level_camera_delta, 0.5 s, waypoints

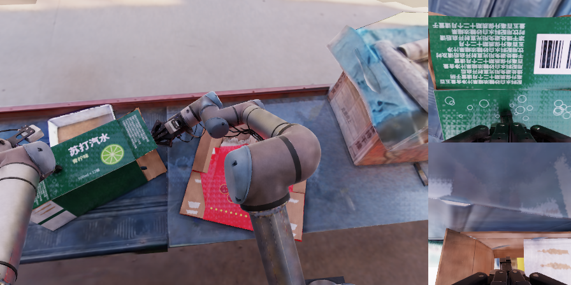R -255 943 518, -84 35 -41, 43 0 -90, 0. L -497 802 349, 30 94 17, -50 0 87, 1. Camera 995, 0 87 48, 100 0 0

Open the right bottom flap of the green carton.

R485503480499499503499 L500500500500500500499
